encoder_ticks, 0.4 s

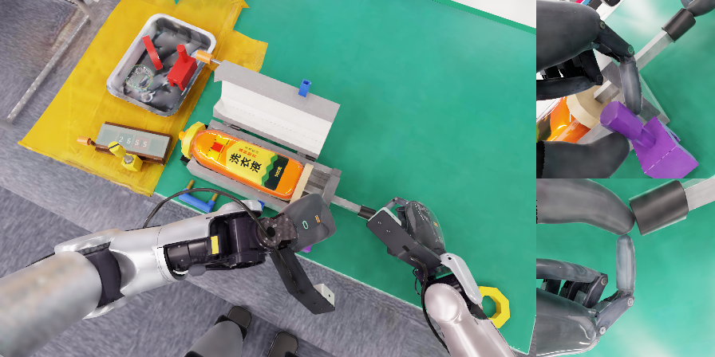R joints -31 -16 59 -63 8 -6 5, 420 -75 46, 3 68 -73, 100 -4 0, 3, tips 43 119 77, 47 113 138, 32 95 72, 10 104 72, -13 111 70. L joints -20 8 -50 -100 -65 -53 14, 303 39 71, 3 7 -100, -81 59 2, 17, tips 38 -127 88, 43 -124 145, 18 -97 70, -3 -104 71, -18 -108 68. Camera 203 77 759, 25 12 -96, 45 -89 0
1692,1864,2722,1326,2140,1977,2110,3,43,119,77,47,113,138,32,95,72,10,104,72,-13,111,70,1815,2141,1476,911,1304,1443,2208,17,38,-127,88,43,-124,145,18,-97,70,-3,-104,71,-18,-108,68

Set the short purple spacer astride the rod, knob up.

1691,1865,2723,1324,2140,1979,2106,2,43,119,77,48,113,138,32,95,72,10,104,72,-13,111,70,1746,2106,1544,794,1361,1253,2215,10,39,-127,88,43,-124,145,18,-97,70,-3,-104,71,-18,-108,68
